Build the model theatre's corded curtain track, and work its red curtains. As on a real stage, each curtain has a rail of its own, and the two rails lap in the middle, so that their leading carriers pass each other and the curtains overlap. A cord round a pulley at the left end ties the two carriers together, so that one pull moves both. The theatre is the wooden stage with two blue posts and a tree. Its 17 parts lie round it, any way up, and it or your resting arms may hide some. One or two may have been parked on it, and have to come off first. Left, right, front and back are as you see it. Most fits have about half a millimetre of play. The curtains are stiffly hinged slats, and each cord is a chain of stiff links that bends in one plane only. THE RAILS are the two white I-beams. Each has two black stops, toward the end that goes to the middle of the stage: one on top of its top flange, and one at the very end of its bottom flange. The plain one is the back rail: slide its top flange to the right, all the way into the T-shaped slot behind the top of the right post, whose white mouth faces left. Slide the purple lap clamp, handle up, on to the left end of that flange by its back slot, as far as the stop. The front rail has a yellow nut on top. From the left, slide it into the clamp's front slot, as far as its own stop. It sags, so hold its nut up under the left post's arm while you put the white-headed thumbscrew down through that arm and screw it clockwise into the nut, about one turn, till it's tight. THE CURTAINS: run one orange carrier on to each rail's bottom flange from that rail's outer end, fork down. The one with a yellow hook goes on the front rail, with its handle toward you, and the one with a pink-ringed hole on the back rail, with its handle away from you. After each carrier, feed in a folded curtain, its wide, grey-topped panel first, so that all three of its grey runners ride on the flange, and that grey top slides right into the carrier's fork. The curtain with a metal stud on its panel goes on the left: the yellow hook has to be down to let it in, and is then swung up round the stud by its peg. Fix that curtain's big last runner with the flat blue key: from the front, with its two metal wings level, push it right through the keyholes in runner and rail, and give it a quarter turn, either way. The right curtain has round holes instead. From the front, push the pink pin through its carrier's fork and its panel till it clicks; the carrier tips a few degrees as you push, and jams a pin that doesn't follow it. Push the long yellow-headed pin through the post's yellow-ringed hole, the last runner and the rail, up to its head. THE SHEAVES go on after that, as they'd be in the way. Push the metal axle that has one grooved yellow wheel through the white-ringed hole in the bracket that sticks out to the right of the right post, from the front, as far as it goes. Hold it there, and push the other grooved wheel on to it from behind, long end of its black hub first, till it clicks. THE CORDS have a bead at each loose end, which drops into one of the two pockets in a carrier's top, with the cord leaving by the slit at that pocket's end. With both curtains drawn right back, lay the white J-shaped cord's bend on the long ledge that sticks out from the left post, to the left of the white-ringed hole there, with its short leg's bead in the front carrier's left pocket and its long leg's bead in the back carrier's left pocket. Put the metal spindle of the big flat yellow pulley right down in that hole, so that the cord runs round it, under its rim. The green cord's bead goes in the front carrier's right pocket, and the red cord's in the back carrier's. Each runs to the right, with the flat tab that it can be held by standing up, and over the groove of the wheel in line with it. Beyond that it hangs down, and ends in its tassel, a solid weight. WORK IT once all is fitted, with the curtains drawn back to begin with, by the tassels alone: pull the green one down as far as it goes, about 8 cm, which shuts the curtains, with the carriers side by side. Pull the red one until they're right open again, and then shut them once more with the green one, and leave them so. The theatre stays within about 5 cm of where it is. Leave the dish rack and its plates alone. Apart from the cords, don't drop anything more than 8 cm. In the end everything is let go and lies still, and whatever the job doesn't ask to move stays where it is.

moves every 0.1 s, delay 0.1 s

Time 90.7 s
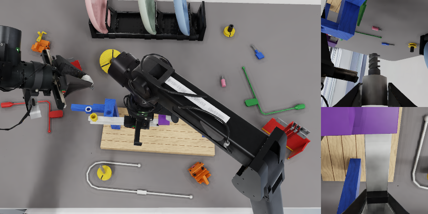C565 R491678319476597504495503400012 L462651336578556527459514590020

R515500499
R515500498
R513500498
R511500499
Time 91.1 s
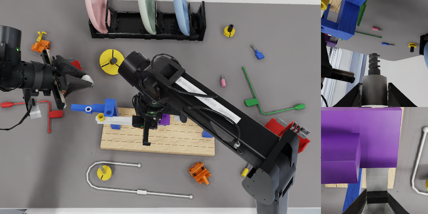C565 R496678319476597504495503400012 L462651336578556527459514590020

R507501499
R508501498
R509501498
R508500499
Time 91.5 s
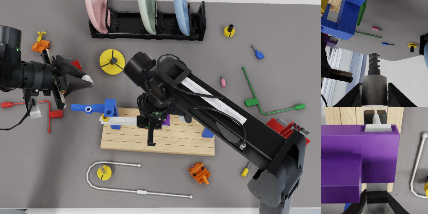C565 R499678319476597504495503400012 L462651336578556527459514590020

R507500499
R508500498
R507501498
R504501498
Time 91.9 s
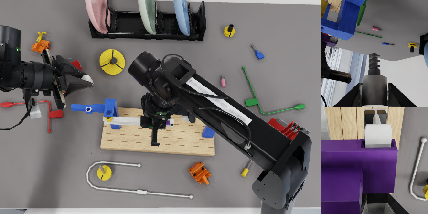C565 R501678319475597504495503400012 L462651336578556527459514590020

R503501498
R503501498
R503501498
R503501498
R503500499
R502501498
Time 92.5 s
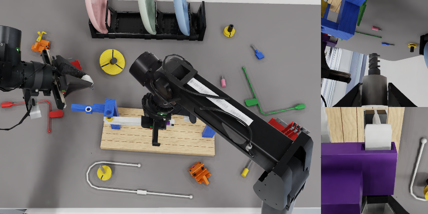C565 R501678319475597505495504400012 L462651336578556527459514590020

R502500498
hold
hold
R501501499499501499514
R501501499499500499508
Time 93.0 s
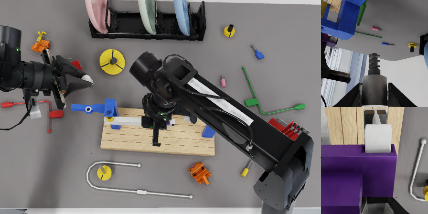C565 R501678318476597504495503400012 L462651336578556527459514590020

R501500500500500500505
R496499504
R496499503
R497500503
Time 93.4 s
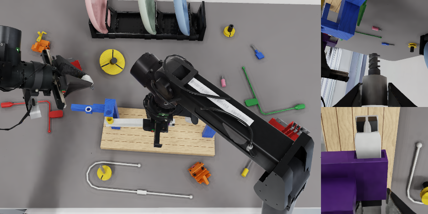C565 R502678318477597503495502400019 L462651336578556527459514590020

R500493502 L506502494502504503490
R501486501 L513503487503508506490
R502482500502498501500 L515503484503510508490
R502484499502497501500 L513503484503510509490
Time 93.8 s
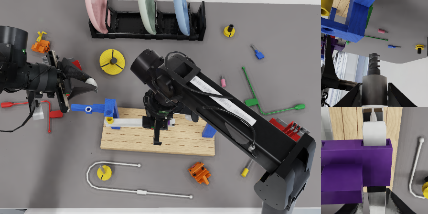C565 R502675318476597505495504400019 L465651334578559523464511593020

R502484500503495501500 L511504485503509508490
R502483501504494501500 L509505486503509508490
R500488501506491502500 L508504487503508508490
R498493502508489502500 L507503487503508507490
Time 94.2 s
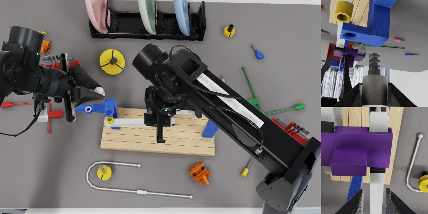C565 R502669318474596507500507400019 L470651328575565516475505597020

R496497503510487502500 L505505488502507506490
R495498504510487502500 L504506490502506505490
R494497504511487502504 L503508492502505505490
R494496504511487502500 L503510492502505505490
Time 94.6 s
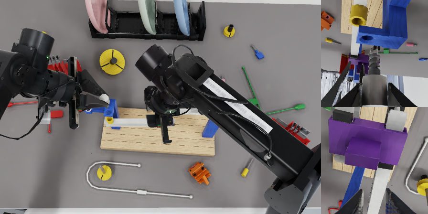C565 R502668319470595512514517403020 L473652325572568511484501599020

R493496504513485502505 L501509495501503504490
R493495505514484502500 L499505498
R492494505516483502500 L498503499
R493494505516483502500 L498503499
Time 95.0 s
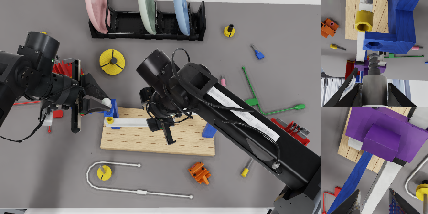C565 R500667320464591519531531410025 L474654323571570509487499599020

R493493504516483502500 L498503500
R493493504517483502500 L499503500
R493492504518484501505 L499502500
R493491505518484501505
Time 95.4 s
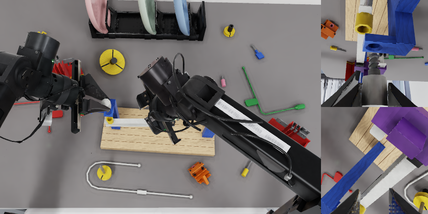C565 R499666321458586527548547426026 L474654323570571510487499599020

R493491505518485501505
R493491504518485501500
R494490503519485500500
R494489503519485500500
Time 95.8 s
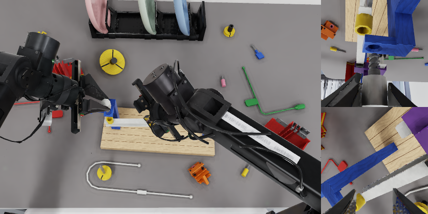C565 R497664321451580535560560446031 L474654323570571510488499599020

R495488503520486500500
R495488502520486500500
R495488502520487499506
R495487502521487499506
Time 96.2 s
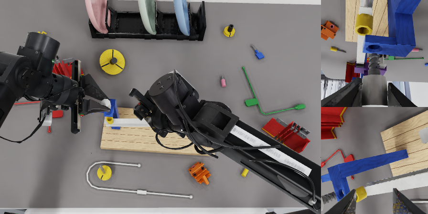C565 R496662321445573542568568471033 L474655323570571510488499599020

R496487501521488499506
R497486501521488499500
R497486500522489499500
R498487500522489498500
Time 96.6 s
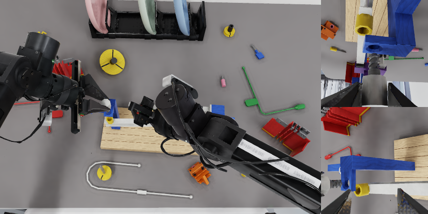C565 R496659321440564548572569498039 L474655323570571510488499599020

R497488500522489497500
R496488500522489497500
R495490499521489497505
R495490500521489496505
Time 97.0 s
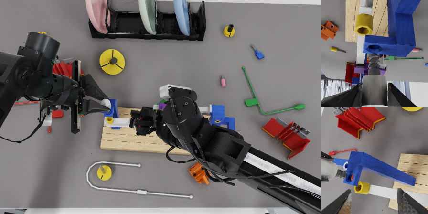C565 R496657320436555554574562524040 L474655323570571509488499599020

R494491500521489496500
R493492500521489495500
R495492501514493498500
R497491502508497500500
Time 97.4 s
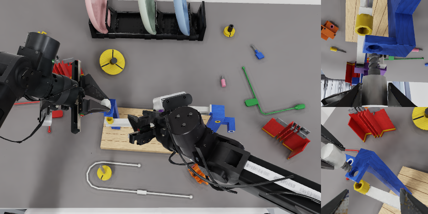C565 R494657319432548556574549546044 L474655323570571509488499599020

R497491502504499502500
R498492502503500502500
R498493502502500502500
R498493501502500502500
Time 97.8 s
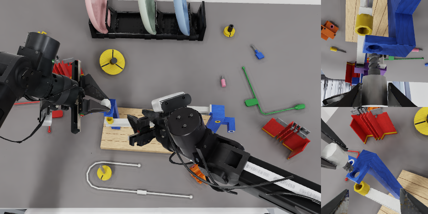C565 R494656319432547556573547549044 L474655323570571509488499599020

R498494501
R498495501
R499497500
R499498500
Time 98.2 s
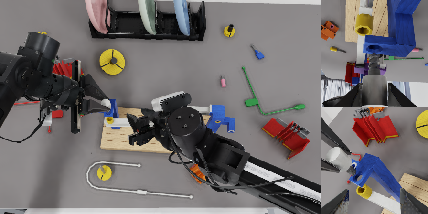C565 R493655319431546557573547550044 L474655323570571509488499599020

hold
hold
hold
hold
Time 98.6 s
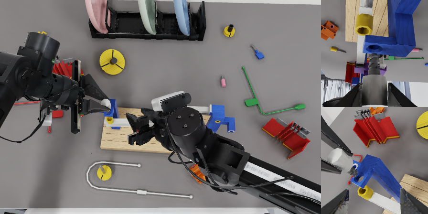C565 R493655319431545557573547550044 L474655323570571509488499599020

R498502499507496497500
R496503499513492494500
R495506498516490491500
R494507497517490491500
R494508496517489490500
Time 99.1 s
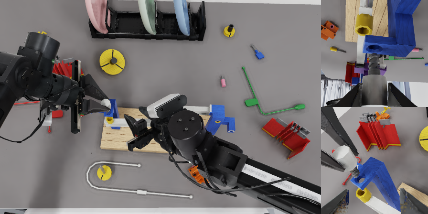C565 R492655319429541558570534562044 L474655323570571509488499599020

R494509496517490490500
R494508496517490490500
R495508495517490490500
R496507496518491491500
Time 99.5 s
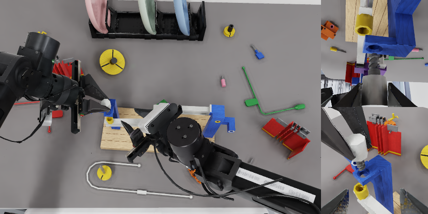C565 R489657318427537557565510576044 L474655323570571509488499599020

R495508495518491491500
R496508494518491490500
R496507494518491490500
R497506494518492491500
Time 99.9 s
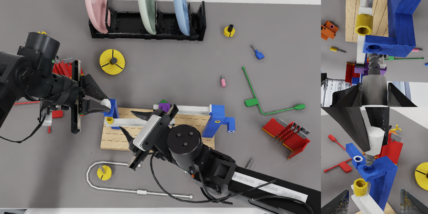C565 R487658316425533557556485582044 L474655323570571509488499599020

R497507494518492491500
R498507494518492491500
R498506494519492491500
R499506493519493491500
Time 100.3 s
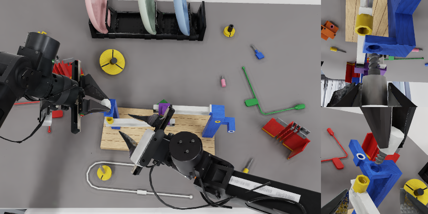C565 R486660314423528558545460580044 L474655323570571509488499599020

R500506493519494491500
R501508495518495490500
R502508496519496490500
R504509497519497490500
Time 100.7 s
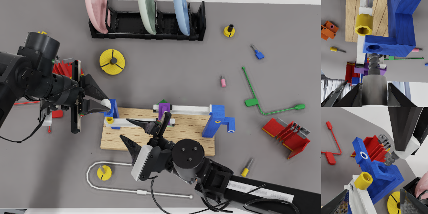C565 R486662312422523558533437570044 L474655323570571509488499599020

R505510498519497490500
R506510499519498490500
R506511500519499490500
R508511502519501490500
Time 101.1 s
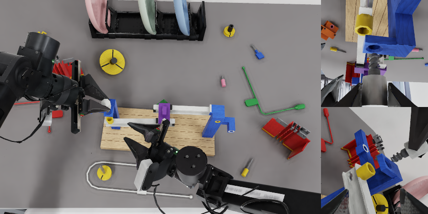C565 R487665311423518561522418553044 L474655323570571509488499599020

R509512502518501490500
R509510503516502491500
R509509502515502492500
R509508502513502493500
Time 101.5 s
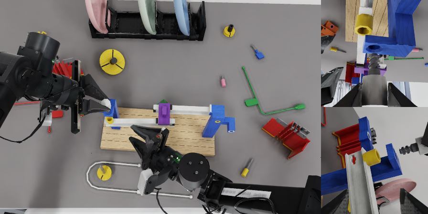C565 R489669311425513565512406533044 L474655323570571509488499599020

R510508502512502493500
R510508501511502494500
R511508501510502494500
R511506501509503494500
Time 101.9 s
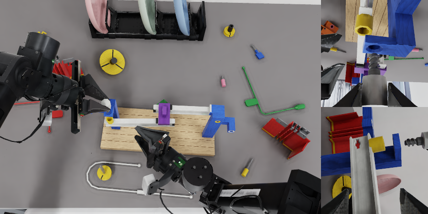C565 R492671312428509569505402517044 L474655323570571509488499599020

R510506501508503494500
R507505500505502496500
R507505499504501496500
R508505499505501496500
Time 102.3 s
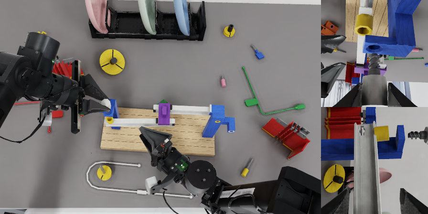C565 R495672312431506572499400507044 L474655323570571509488499599020

R508506499504501496500
R508506499504501496500
R508506499505502495500
R507506499504502496500
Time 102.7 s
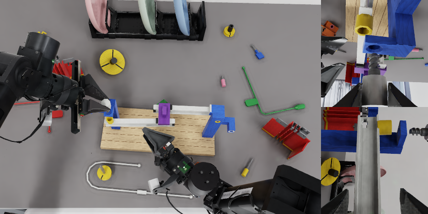C565 R497673312432504573495400500044 L474655323570571509488499599020

R505504499
R503503499
R502504499
R502505498
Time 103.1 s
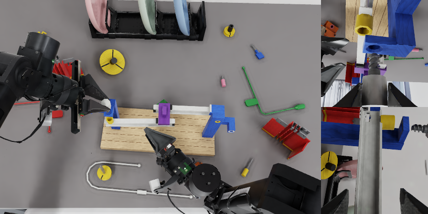C565 R498674312433502575493400497044 L474655323570571509488499599020

R501505498
R501503499
hold
hold
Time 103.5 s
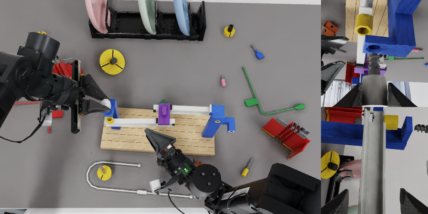C565 R498674312433503575492400497044 L474655323570571509488499599020

hold
hold
hold
R494500506499499501500
R489500510
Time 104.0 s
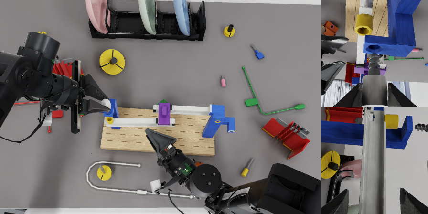C565 R498675312433504574492400498044 L474655323570571509488499599020

R487500512499498502500
R491500507
R492499506
R492498506
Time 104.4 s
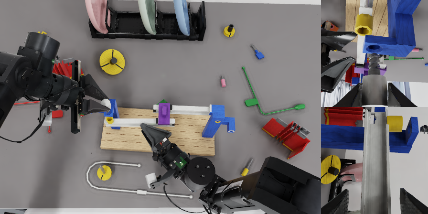C565 R495675316432504574494400499044 L474655323570571509488499599020

R493499507
R495500504
R495500504
R493500505
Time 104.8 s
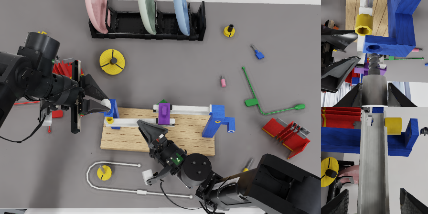C565 R493675318432503573494400499044 L474655323570571509488499599020

R493500506
R495500504
R497500502
R498499501
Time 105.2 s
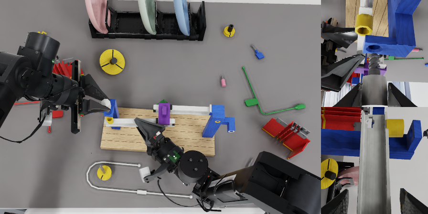C565 R492675319432503573494400499044 L474655323570571509488499599020

R498499501
R498499501
hold
hold
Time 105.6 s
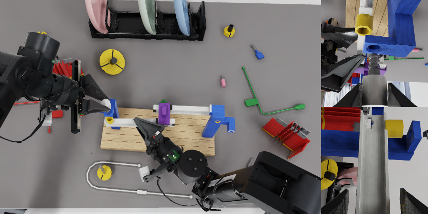C565 R491675319432503573494400499044 L474655323570571509488499599020

hold
R500500500500500501460
R500500500500500501460
R500499500501500501471
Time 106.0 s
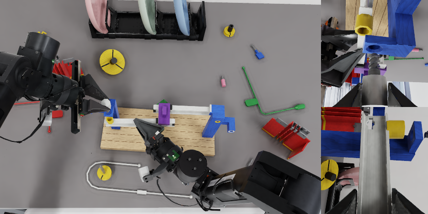C565 R491675320432503573494400499028 L474655323570571509488499599020

R500498500501500501476
R500499500501500500476
R500499500501500500476
hold
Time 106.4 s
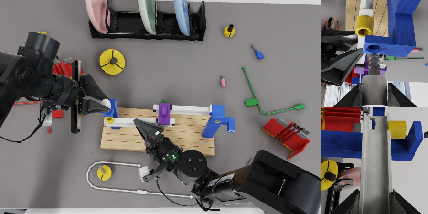C565 R491675320432503573495400499026 L474655323570571509488499599020

hold
hold
hold
hold
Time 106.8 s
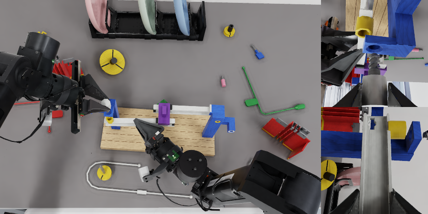C565 R491675320432502573495400498026 L474655323570571509488499599020

R500498501499501501490
R500496503498503502490
R500494504497505503490
R501493505496506503490
R502495504497504503490
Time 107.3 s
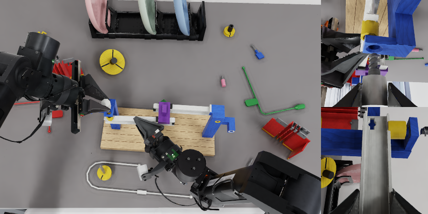C565 R491673321434503575496400500026 L474655323570571509488499599020

R502498503499502502490
R501498502
R501498501
R501498501
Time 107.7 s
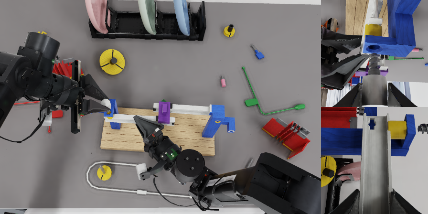C565 R491673321435503576497400501026 L474655323570571509488499599020

R501498502
R501498502
R501498501
R501498501
R501498501
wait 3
R500499501 L501502500
R499499501502499500490 L501503500502500500490
L501504500
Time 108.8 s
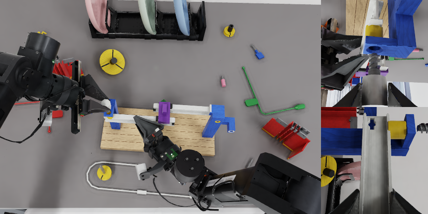C565 R491673321436503576498400502026 L474655323570571509488499599020

L501503501
L501504501
L500504501
L500504501
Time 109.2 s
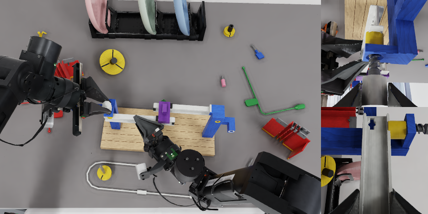C565 R491673321435502576498400501026 L474657323570571510488498599020

L500504501
L500505501
L500505501
L500503501
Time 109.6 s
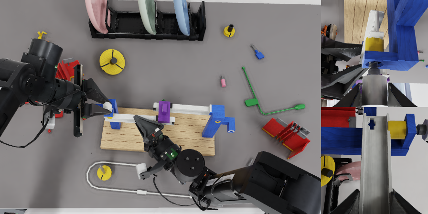C565 R491673321435502576497400500026 L474659323570571510488497599020

hold
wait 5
L500501500500500500517
L500501500500500500517
L500501500500500500513
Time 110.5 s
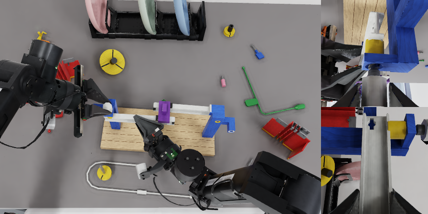C565 R491673321435502576497400500026 L474660323570571511488497599028

hold
L500498499
hold
hold
